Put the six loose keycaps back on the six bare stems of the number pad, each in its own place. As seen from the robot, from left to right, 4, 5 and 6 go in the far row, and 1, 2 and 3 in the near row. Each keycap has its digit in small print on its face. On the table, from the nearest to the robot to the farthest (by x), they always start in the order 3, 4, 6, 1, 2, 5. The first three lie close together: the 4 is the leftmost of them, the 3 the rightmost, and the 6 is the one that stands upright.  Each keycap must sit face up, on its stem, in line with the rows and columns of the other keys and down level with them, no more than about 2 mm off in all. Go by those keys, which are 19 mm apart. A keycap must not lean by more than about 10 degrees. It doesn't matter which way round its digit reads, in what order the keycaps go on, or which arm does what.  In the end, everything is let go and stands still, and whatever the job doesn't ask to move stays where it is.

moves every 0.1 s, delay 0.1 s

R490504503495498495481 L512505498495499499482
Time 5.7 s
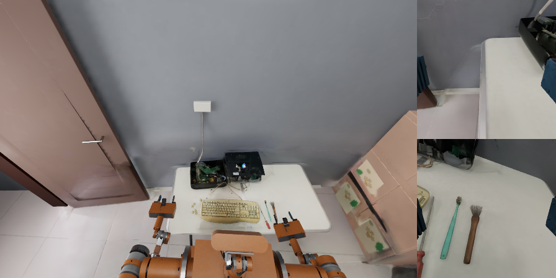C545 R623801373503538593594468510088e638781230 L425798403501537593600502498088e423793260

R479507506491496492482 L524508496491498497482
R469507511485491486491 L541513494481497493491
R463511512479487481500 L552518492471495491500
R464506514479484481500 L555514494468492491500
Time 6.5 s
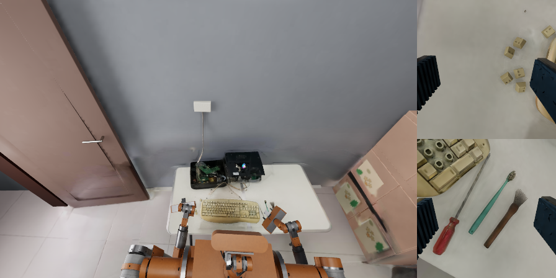C545 R600812379503586551556457571070e631792285 L464817391497596529597496525071e463789300

R469505513478477490500 L546515498479493497500e519480538
R468507513478476492500 L528517498487496499500e499493522
R466509513477475494500 L510515503496499500500
R468512512480479496500 L504513502
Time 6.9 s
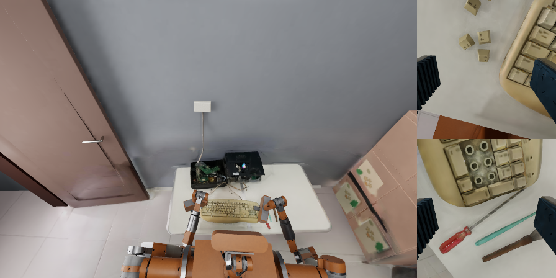C545 R587817384500599516520484597070e624786315 L477824389497600508595500532071e471782313

R469515512483482498500 L502509502
R480515508490489499500 L501504501e485505503
R490513505498497500500 Le483506505
R495511502 L498498502
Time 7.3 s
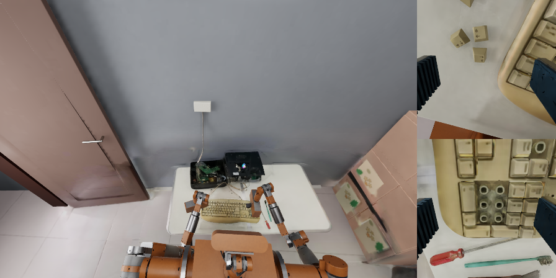C545 R578823388500600500503500600070e617780328 L477827389497600507595501532071e468784313

R497508500 L499498502
R498504500 L500499502
Le495501502
Le495501502
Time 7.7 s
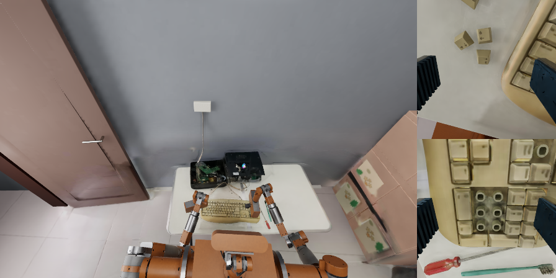C545 R577825388500600500503500600070e616781327 L478827389497600507595501532071e466784314

L500499502
L500498502
L500498501
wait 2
L500499502
L500499502
hold
L500507498513500505460
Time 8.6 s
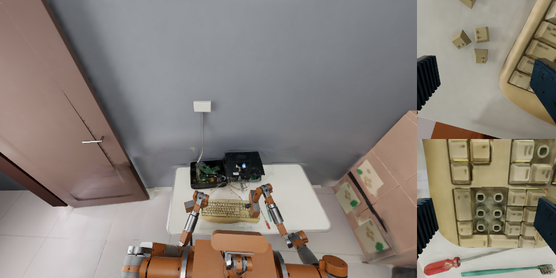C545 R577825388500600500503500600070e616781327 L478827389497600507595500532071e464786309

L499516496526500510460
L499522489527500511463
L498522489526500511475
L499517493515501507488
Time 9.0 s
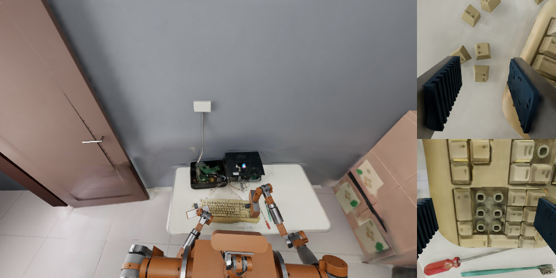C545 R577825388500600500503500600070e616781327 L477833390483586549594499534024e457792291

L498512496503501503500
L499503502
hold
hold
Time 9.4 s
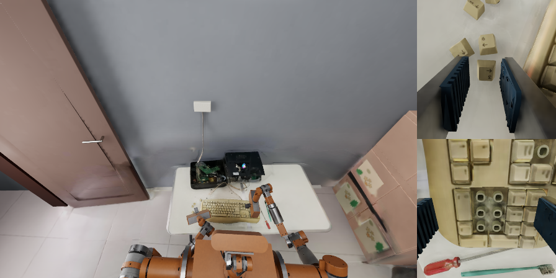C545 R577825388500600500503500600070e616781327 L476836388481584551595501533023e453794284

hold
L500501501501501500500
L499502502
L499502502
L500502502
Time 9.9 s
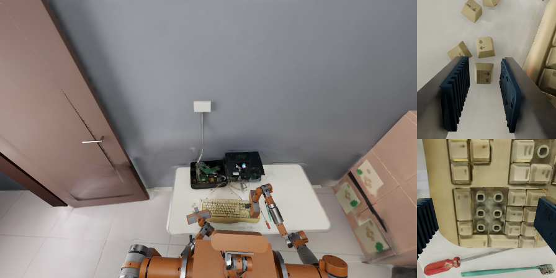C545 R577825388500600500503500600070e616781327 L476837389482583552595501532023e452794284

L500502503500501499500
L499502502
L499502502
L500502502
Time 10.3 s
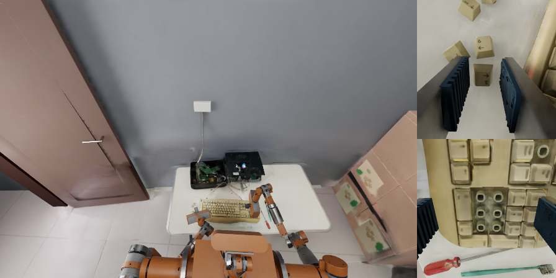C545 R577825388500600500503500600070e616781327 L476838390483583552595500531023e452794285

L499502502
L499501501
L499501501
L500501501501500500495
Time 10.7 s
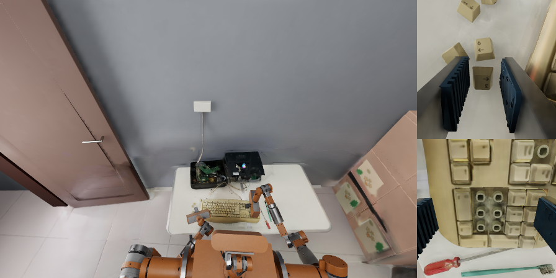C545 R577825388500600500503500600070e616781327 L476839390483583552595500531023e451794285

L500500501501500500495
L500500500500500500491
L500500500500500500491
L500500500500500500493
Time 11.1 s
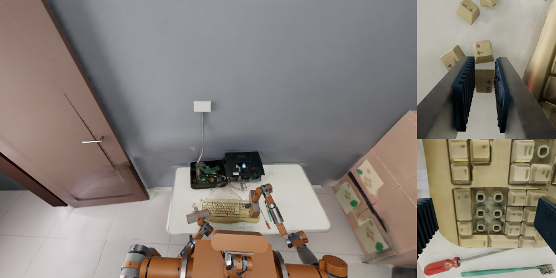C545 R577825388500600500503500600070e616781327 L476839391483583553595499531013e451794285

L500500500500500500494
L500500500500500500495
L500500500500500500495
L500500500500500500505
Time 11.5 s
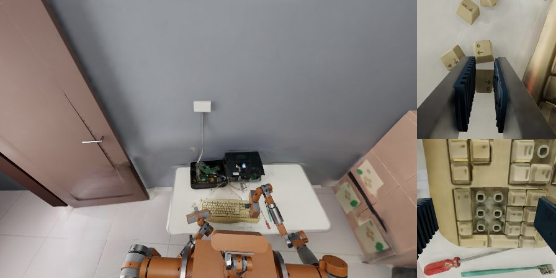C545 R577825388500600500503500600070e616781327 L476839391483583553595499531013e451794285

hold
hold
hold
L503490494499502501500
L507480488498503502500
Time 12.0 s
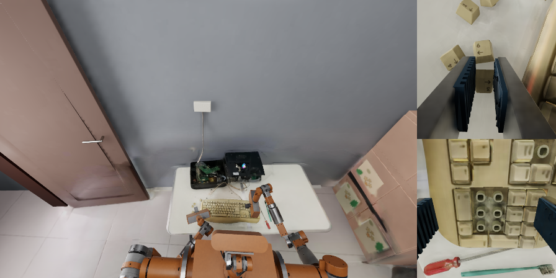C545 R577825388500600500503500600070e616781327 L476837389483583552595501530013e453794286

L522472485491513504500
L537467483484523507500
L543476486482527507500
L546489487481530506500
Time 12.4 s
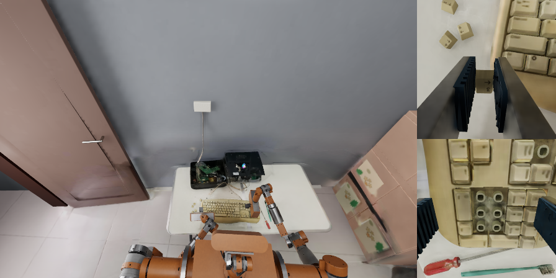C545 R577825388500600500503500600070e616781327 L489827381488592538599514498013e459792293

L545495487483532505500
L544497487483532503500
L545501485483532501500
L547503485484533499500
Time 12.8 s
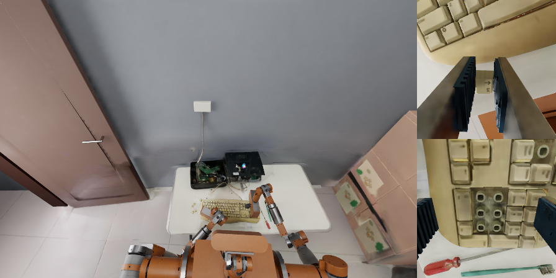C545 R577825388500600500503500600070e616781327 L508827373495599515584512447013e467787306

L539512486487527498500e505490525
L532520489491521498500e498493520
L517521492495512499500
L507518495498504499500
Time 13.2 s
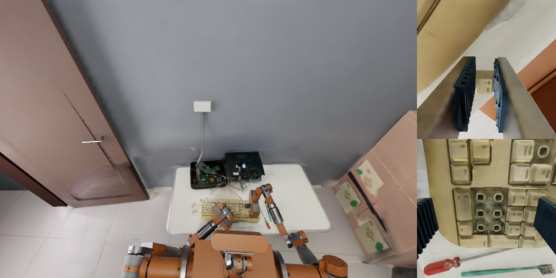C545 R577825388500600500503500600070e616781327 L523834367500600500562500422013e470783314

L503514496
L501509497
L500504498e494501504
Le494500505
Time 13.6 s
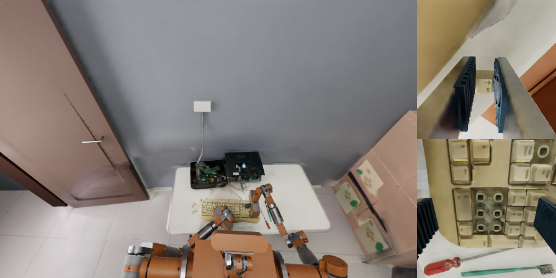C545 R577825388500600500503500600070e616781327 L524838365501600499561498421013e469784313

hold
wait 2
L500501500
L500502500
L500503500
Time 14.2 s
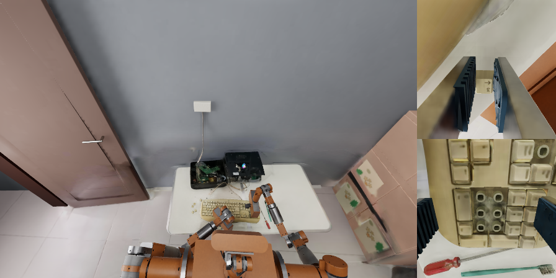C545 R577825388500600500503500600070e616781327 L523838365501600499561499421013e467784314

L500503500
L500503500
L500503500e495500505
L500502500e495500505
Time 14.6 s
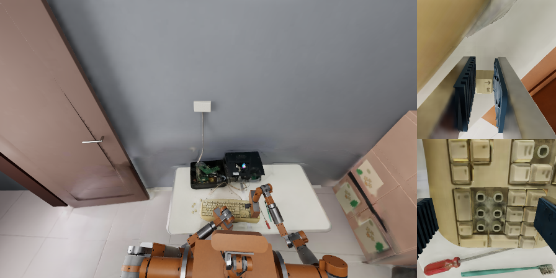C545 R577825388500600500503500600070e616781327 L524840365501600499561499421013e467784315

L499502501
L500500500
L500500500
hold
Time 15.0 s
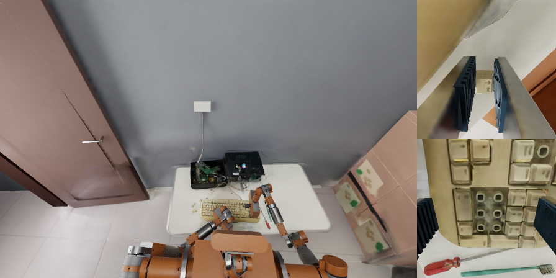C545 R577825388500600500503500600070e616781327 L524840365501600499561499421013e466784316

hold
L500500500500500500514
L500500500500500500512
L500500500500500500506
hold
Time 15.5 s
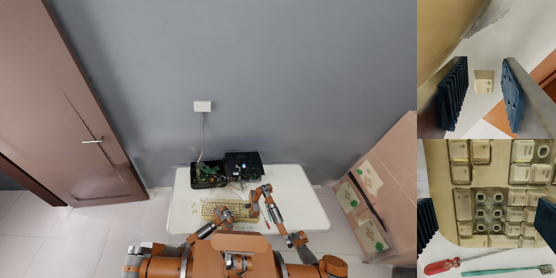C545 R577825388500600500503500600070e616781327 L524840365501600499561499421025e466784316

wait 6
L499488500
L498476501
R488499494500497500460 L482469511500502500500
R476499488500494500460 L466466519500503500500
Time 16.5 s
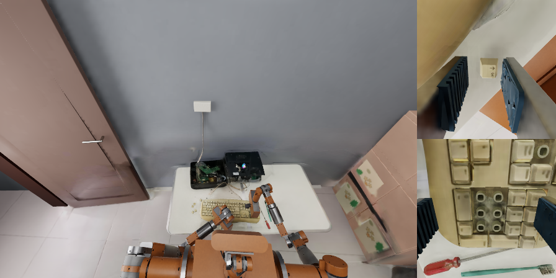C545 R576825387500600500501500600060e614781327 L520831367500600498560498420025e464783318

R460500480500487500465 L454479526501504500500
R448500475500482500477 L447493529501505500500
R443500472500478500490 L443498530501504501500
R442500472500475500500 L444500530500505501500
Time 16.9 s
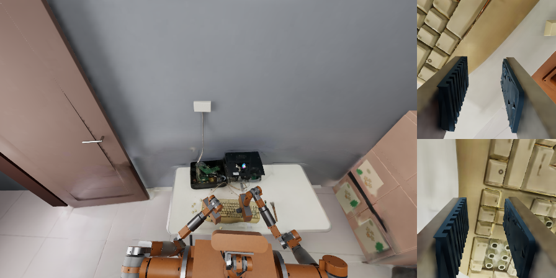C545 R555825378500600500476500597025e604781326 L499826379500600499554499416025e452783326

R442500472500475500500 L444501529500505501500
R442501471500476500500 L444501529501504501500
R450510475500481500500 L454510525500503500500
R459518480500486500500 L463518521500502500500
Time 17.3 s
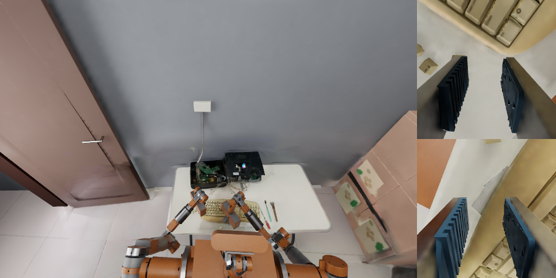C545 R530827367500600500444500583025e592780325 L477827393500600500548500412025e438782332

R475520487499492500500 L481519511
R487519493499496500500 L497519503
R495514496 L503514500
R498509497 L503509499
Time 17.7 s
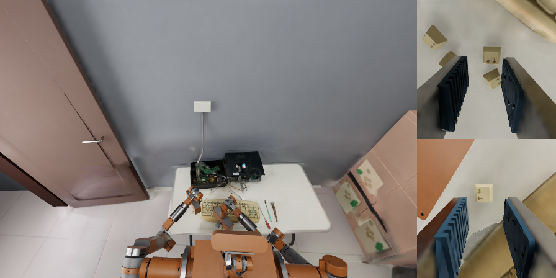C545 R523835364500600499438500578025e586779324 L472835395499600499548500412025e432782333

R499505499 L502504500
hold
hold
hold
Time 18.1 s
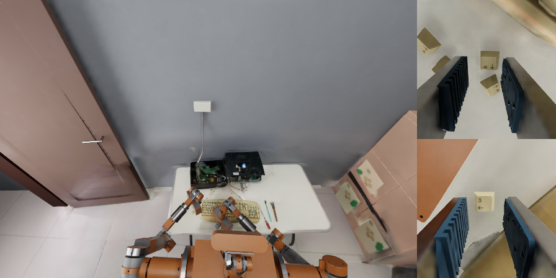C545 R522836364500600499438500578025e586780323 L473836396500600500547500412025e433782333

R500501499501501500500 L501502499
R500502499 L502503499
R499502498 L502503499500501500500
L501502500
R500502500500501500500 L501502500
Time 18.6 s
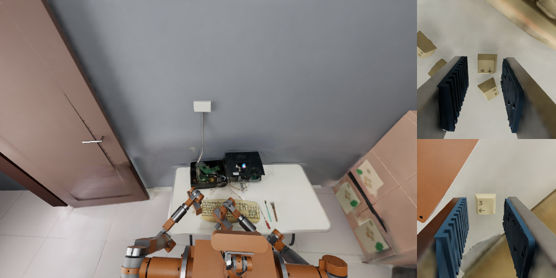C545 R522837363500600500438500578025e586780322 L474837395500600500547500412025e433783332

R500502499 L501503499
R499502498500501500500 L502503499500501500500
L501502500
R500502500 L500503500
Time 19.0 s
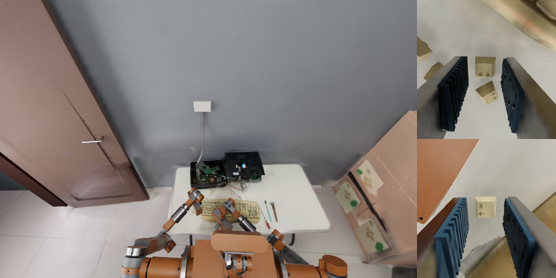C545 R522838363500600501439500579025e586780322 L474838395500600500546500411025e433783332

R500503500 L500504500
R500503500 L500503499
R500503500 L500502499
R500502500 L500502500
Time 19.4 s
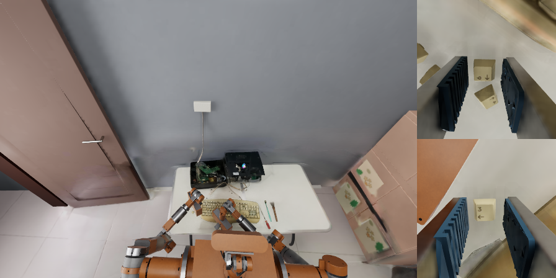C545 R522839363500600501439500579025e586781321 L475839395500600500546500411025e433783332

R501501500500501500495 L500501500500500500495
R500501500500501500495 L500500500500500500495
R500500500500500500491 L500500500500500500491
R500500500500500500491 L500500500500500500491
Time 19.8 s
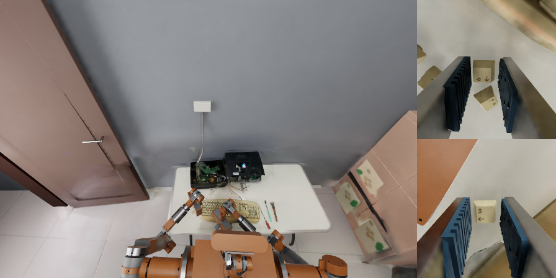C545 R522839363500600501439500580016e586781321 L474840395500600500546500411016e433783332

R500500500500500500492 L500500500500500500493
R500500500500500500494 L500500500500500500494
R500500500500500500494 L500500500500500500495
R500500500500500500495 L500500500500500500495
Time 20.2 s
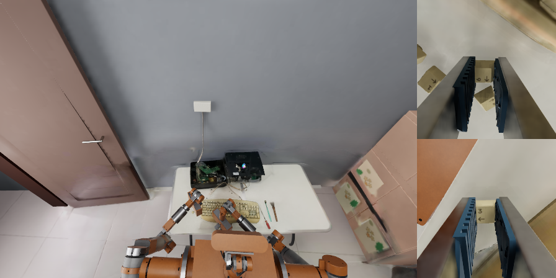C545 R522839363500600501439500580013e586781321 L474840395500600500546500411014e433783332

R500500500500500500505 L500500500500500500505
hold
hold
hold
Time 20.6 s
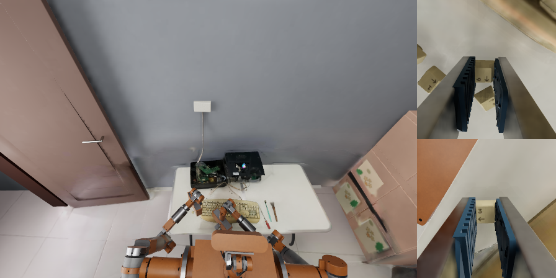C545 R522839363500600501439500580013e586780322 L474840395500600500546500411014e434783332

hold
R501489500 L501489500
R501478500 L502477499500499500500
R516471508500506500500 L518469491500493500500
R531467515500511500500 L533466483500488500500
R543480520501514500500 L545479477501486499500
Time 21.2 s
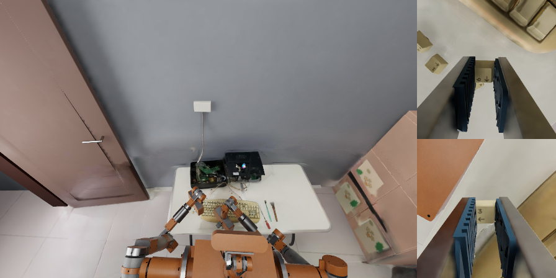C545 R529828365501600500446501584013e590780323 L481828391499600499555500416014e441783331

R550492523501516500500 L551492473501483499500
R554498524501518499500 L553498470499481500500
R555501523501520499500 L554500470499481499500
R554501522501520500500 L553505470500482499500
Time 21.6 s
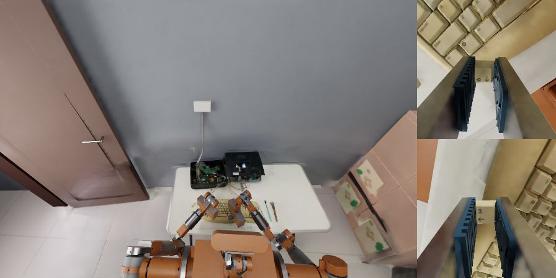C545 R551826374501600501470499595013e603782325 L502826378499600500577501436014e458783322

R554500522501519500500 L551510470500483499500
R554500522501517500500 L539518475499488499500
R553501522501516500500 L528525481499492500500
R544503518500512499500 L515523487499495501500e499503494
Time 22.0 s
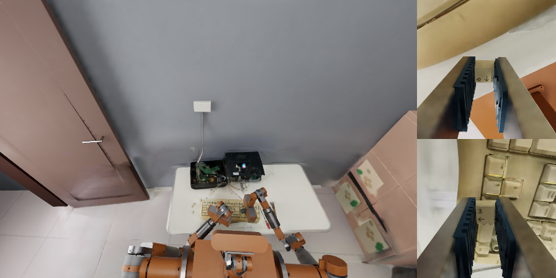C545 R575826383502600502497498600013e615783324 L519833367499600500588501453014e470783313

R536505514500508499500 L507518491e491504500
R523509508500505500500 L501512497
R513513503 L500508497
R507511500 L501504498
